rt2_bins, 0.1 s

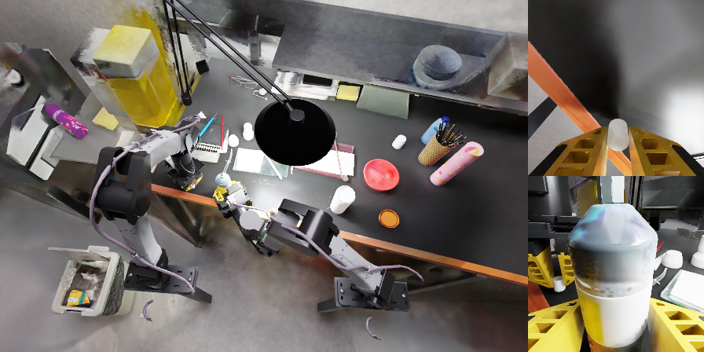R 289 152 52, 81 58 0, 58 -81 0, 46. L 308 274 28, -10 1 -100, 77 -63 -8, 15. Camera -99 -1 908, 46 3 -89, 7 -100 0

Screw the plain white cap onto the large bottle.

0 128 128 128 128 128 128 158 126 117 147 128 127 138 255
